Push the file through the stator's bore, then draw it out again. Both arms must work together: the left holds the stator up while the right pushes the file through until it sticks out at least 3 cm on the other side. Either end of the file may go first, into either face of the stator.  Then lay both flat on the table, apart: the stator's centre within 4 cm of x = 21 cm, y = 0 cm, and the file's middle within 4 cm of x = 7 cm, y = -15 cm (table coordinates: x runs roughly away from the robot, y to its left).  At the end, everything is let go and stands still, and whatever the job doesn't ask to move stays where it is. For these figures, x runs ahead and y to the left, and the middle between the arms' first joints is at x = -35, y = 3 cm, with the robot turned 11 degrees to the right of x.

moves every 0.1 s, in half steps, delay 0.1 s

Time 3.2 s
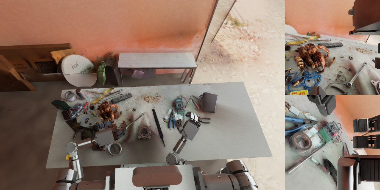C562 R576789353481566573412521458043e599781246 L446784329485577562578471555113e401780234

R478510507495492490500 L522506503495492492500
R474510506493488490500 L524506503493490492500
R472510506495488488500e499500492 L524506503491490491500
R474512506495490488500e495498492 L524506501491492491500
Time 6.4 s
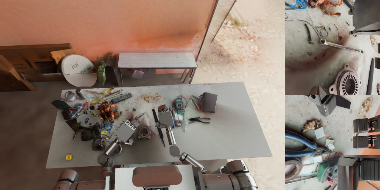C562 R538804365505592540477540411043e600780253 L480800332513598512521485597113e450769218

R486510499496494494500 L508506502494494496500
R488508501496494494500 L506506502494494496500
R486512501495492490500 L508508502494492494500
R482512501495492492500 L510508503495492492500
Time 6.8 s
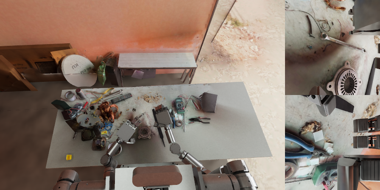C562 R536806366510592537484538409043e598780253 L482802332517598508515489598113e454766218

R484510501494492494500 L508508502495494492500
R486508501496492494500 L506508500494494494500
R486510499496492494500 L506506500494494496500
R490508499496494494500 L506504502496496496500
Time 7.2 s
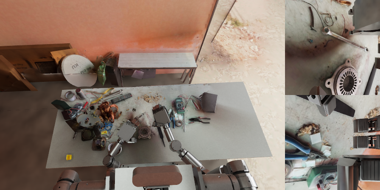C562 R533808367513593535491536407044e596779254 L483804332522598505510493599113e456764218

R490508499496496496500 L504504502496496496500e494502498
R490508499496496496500 L504506502496496496500e492504496
R490506499498494496500 L504506502496496498500
R490506497498494498500 L504504502496496498500
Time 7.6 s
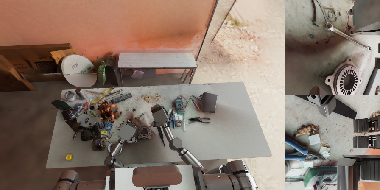C562 R531809367516593534495535406044e594779255 L484806332524597502507496600113e457764217

R494506498498496496500 L504502502498496496500
R494506500498496496500 L502502502
R492506500 L502502500498498498500e490506495
R492506498496496498500e490498497 L502502500496498498500e488506495
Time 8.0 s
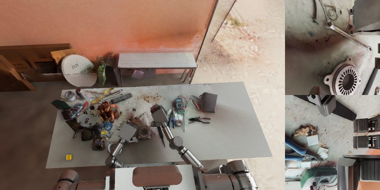C562 R530809368517593533498534406044e593778255 L485807332526596501505497600113e458763217

R494506498e490498497 L502504502
R492504498 L502502502498496498500
R494506498498496496500 L502502502
R494506498498496496500 Le494504498
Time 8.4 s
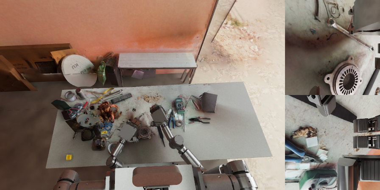C562 R529810368518593532500532405044e592778255 L486807332528596500504499600113e457764217

R492506498 L502502502498498498500e490506497
R494506500498498498500
R496504500498496496500 L502502502498498498500
R494504498 L502502502498496498500
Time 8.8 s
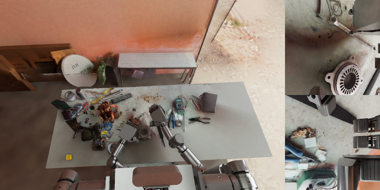C562 R528810368519593531502531405044e592778257 L486809332529596498502501600113e456764216

R494506498498496498500 L502502502
R498504498e511502511
R498504496 Le494504500
R498504496 Le494504500
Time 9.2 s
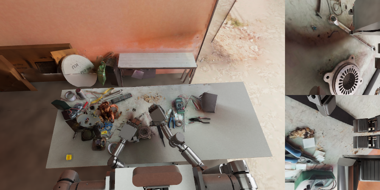C562 R528811368520593531504531405044e593778259 L487809332530595498501502600113e456764216

R498504498
R498504498
hold
R498502496
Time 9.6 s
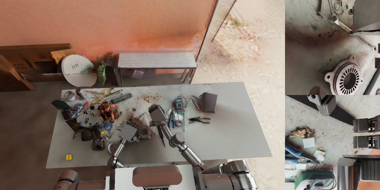C562 R528811368520593531504531405044e593778259 L487809332530595498501502600113e456764216

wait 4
R504514500
R506524502
R508526504
R504522502
R502520500
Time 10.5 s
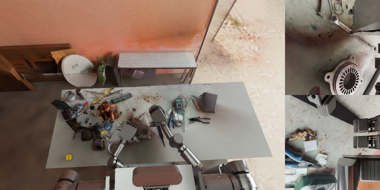C562 R529815369519593530504530405044e591777258 L487809332530595498501502600113e456764216

R502516502
R504516502 Le490506497
R505512488 Le488506497
R509504479
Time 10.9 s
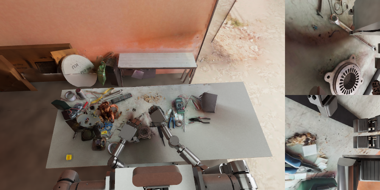C562 R528818369519593532505531405040e593778259 L487809332530595498501502600113e455764216

R508502472
R505502478
R505504478
R506502474
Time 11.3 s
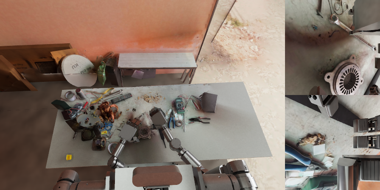C562 R530818364520593532504532405039e594779254 L486809332530595498501502600113e455765216

R506504470
R505504476
R505502478
R508502474
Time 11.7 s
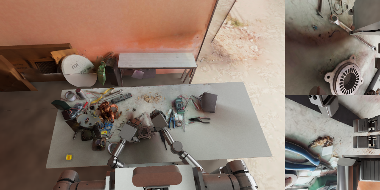C562 R531818359520593532504532405038e595779249 L486809332530595498501502600113e455765216

R508504472
R505504478
R505502478
R508502474
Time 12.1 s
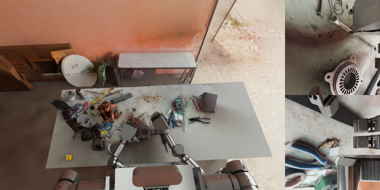C562 R533818354520593532505532405038e597780244 L486809332530595498501502600113e455765216

R508502472
R505502478
R505504478
R508502474
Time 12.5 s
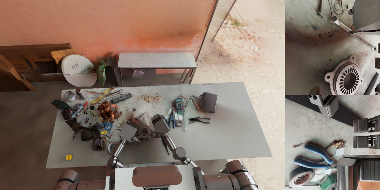C562 R534818349520593532505532405038e599780239 L486809332530595498501502600113e455765216

R508502470500500500505
R505504478
R505504478
R508502474
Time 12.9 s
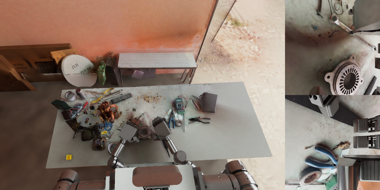C562 R535818344520593532505532405038e601780236 L486809332530595498501502600113e455765216

R508502472498500500505
R505502478
R505502478
R508502474
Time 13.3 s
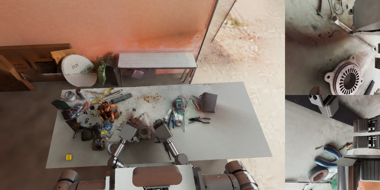C562 R537818339520593531504531405038e603779231 L486809332530595498501502600113e455765216

R508504472
R505502478
R505502478
R508502474
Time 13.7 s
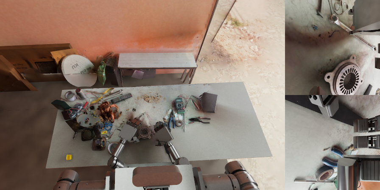C562 R538818334520593531504531405038e606779228 L486809332530595498501502600113e455765216

R508502472
R505502478
R505502478
R508502474
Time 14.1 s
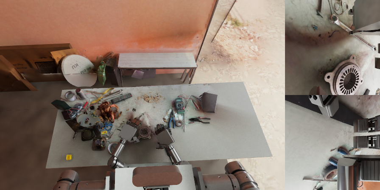C562 R540818330520593531504531405038e609778225 L486809332530595498501502600113e455765216

R508502472
R505502478
R505502478500500498505
R508502474500500500505
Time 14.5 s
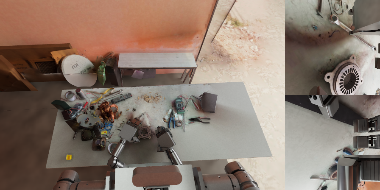C562 R541818325520593532504531405038e612777222 L486809332530595498501502600113e455765216

R508502472500500500505
R505502478
R505502478500500500505e503490478 L502498500
R508502474500500500505e504488474 L506498500498500504500
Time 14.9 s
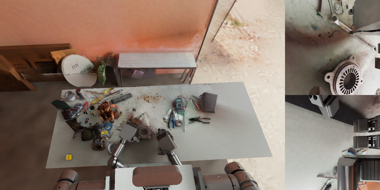C562 R542818320520593532504532405038e615776219 L487809332530595498501502600113e455765216

R508502470500500500505 L508500502498500506500
R505502478500500500505 L506498502
R505502478498500498505 L506498502498500504500
R508502474498500500505 L506498502498500506500e494502498
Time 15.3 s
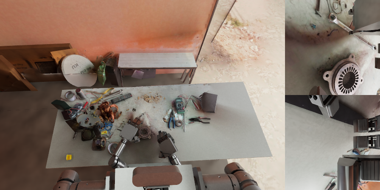C562 R544818315520593532504532405038e617774215 L488809332527596497501503600113e455764216

R508504472 L506498502500500506500e494502498
R505502478500498500505e503488480 L506500500500500506500
R505502478500498500505e499486476 L506498500
R508502472500500498505 L506498502498500504500
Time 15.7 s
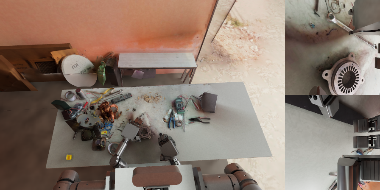C562 R546818310520593532504532405037e619772211 L489808333523597496501504600113e455764216

R508502472500500498505 L506498502498500506500
R505502478500500500505 L506498502
R505502478500500500505 L506500502500500506500
R506502472500500500505 L506498502500500506500
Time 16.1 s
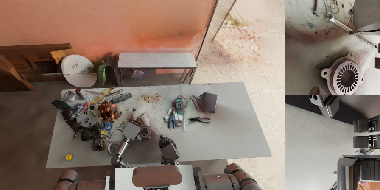C562 R547818305520592532504532405037e620771208 L491808333520598495500505600113e456764216

R506502472498500500505e503484476 L508498502498500506500e492506501
R505502478498498500505e498484476 L506500502e490508501
R513502483500498500505 L504498502500500506500
R519502483500500500505 L508498502500500508500
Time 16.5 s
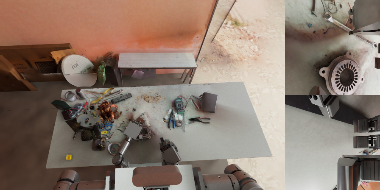C562 R549818300520593532504531405037e622768205 L492808333515599494500506600113e455764216

R517502487500500500505 L508498502498500506500
R517502485500500498506 L508498502498500506500
R521500483500500498505e515486485 L510498503500500508500
R517502487500500500505 L508498502500500506500e494504504
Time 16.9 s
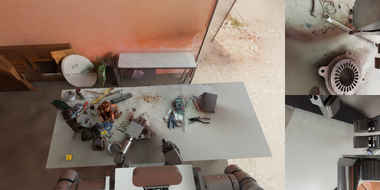C562 R552818297520593532504532405037e626767204 L494808334510599492500508600113e457763217

R520502493500500500505 L506498502498500506500e492508503
R526502500500500500505 L506498502498500506500
R528502500500498498505 L506498502500500508500
R518500499500498498505 L506500502
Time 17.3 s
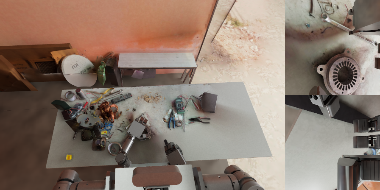C562 R557818296519593532504532405037e630765203 L495807334506599491500509600113e457763218

R518502499498500500505 L506500502500500504500
R524502501498500500505 L506498500498500504500
R528502500500500500505 L508498502498500506500
R518502499500500500505 L506498502e494506506
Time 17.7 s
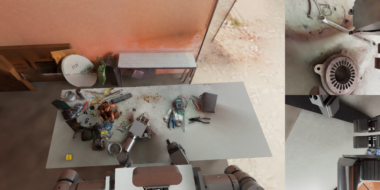C562 R562818296519593531504531405037e634764203 L497806335502600491499509600112e459762219

R518502501500500498505 Le484514501
R524502499500500498505
R528502500500500500505
R518502499500500500505
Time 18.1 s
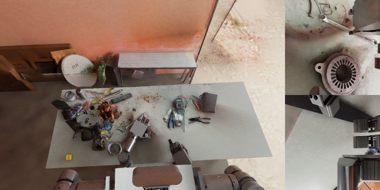C562 R567818297519593532503532405037e639763204 L497807335501599490499510599112e458762219

R518500499500498498505
R526500502500498500505
R528502500500500500506 Le488508501
R518502499500500498505 Le486510501
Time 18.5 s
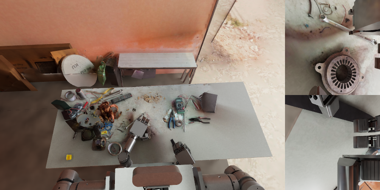C562 R572818297519593532504532405037e643761205 L497807335501599490499510599113e458762219

R518502499498500498505
R522502499498500500505
R522502499e529496518
R520502501500500500505e527496520
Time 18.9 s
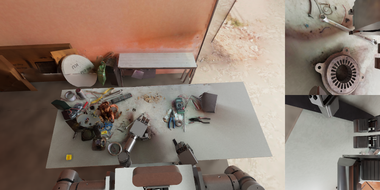C562 R576818297519593531504531405038e647759206 L497807335501599490499510599113e456764219

R518502501500498500505
R516502499500498498505
R516502499500500498505
R514502499
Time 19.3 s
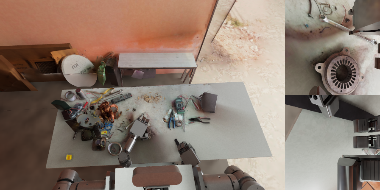C562 R580818298519593532504532405038e652758208 L497807335501599490499510599113e456764219

R512502499500500500505
R512502499500500500505e521498519 Le490508501
R510502499500500498505e521500521 Le490508501
R508502500500500500505
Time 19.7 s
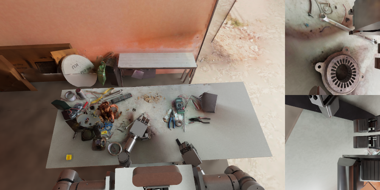C562 R582818298520593532504532405037e655758210 L497807335501599490499510599113e455764219

R508502500500500500505
R508502499498498498505
R506502498498498500505
R506502498500500500505
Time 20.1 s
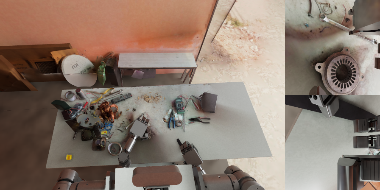C562 R584818298519593532504532405038e657757212 L497807335501599490499510599113e455765219

R506502500500500498505
R504502498500500500505e511500515
R504502498e513500517
R506502498
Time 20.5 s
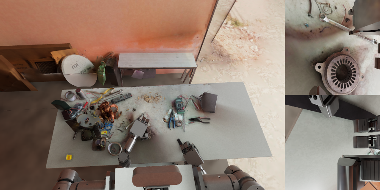C562 R585818298519593532504532405038e658757214 L497807335501599490499510599113e455765219

R506502500500500498505
R506502500500500498505
R504502498
R504502498498500500505
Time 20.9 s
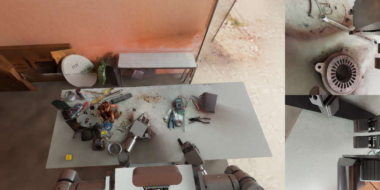C562 R586818298520593532504532405038e659757215 L497807335501599490499510599113e455765219

R504502498e511498513
R504502498500500500505e511500515
R506502498
R504502498
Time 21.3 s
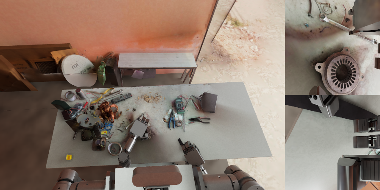C562 R587818298519593532503532405038e661756216 L497807335501599490499510599113e455765219

Le492506501
R500502500500498498505 Le492506501
hold
R500502498498500500505
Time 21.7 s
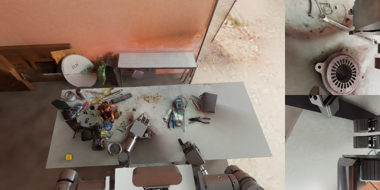C562 R587818298519593532504532405037e661756217 L497807335501599490499510599113e454765219

R500502498498500500505
R500502498500500500505
R500502498500500500505
R500502500500500500505
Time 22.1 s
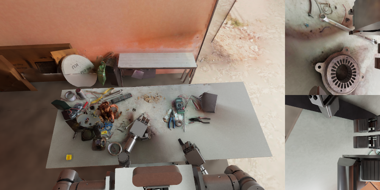C562 R587818298519593532504532405037e661756217 L497807335501599490499510599113e454765219

R500502498500500500505
R500502498500500498505
R500502500500500498505
R500502498498500500505
